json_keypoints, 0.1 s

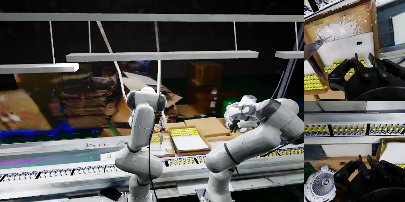R 380 -529 364, 26 0 -97, 0 100 0, 24. L 556 138 210, 1 -13 -99, 28 95 -13, 40. Camera -672 244 1124, 91 -11 -40, -12 -99 0
{"right": {"points": [349.7, -529.4, 479.9, 380.5, -551.1, 363.9, 380.4, -506.7, 364.0]}, "left": {"points": [554.8, 154.3, 328.8, 564.0, 167.0, 206.1, 547.0, 109.6, 213.7]}}

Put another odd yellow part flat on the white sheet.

{"right": {"points": [349.6, -529.3, 479.8, 380.2, -550.9, 363.7, 380.1, -506.7, 363.8]}, "left": {"points": [586.3, 154.5, 339.6, 605.1, 171.4, 218.5, 570.2, 122.5, 221.2]}}
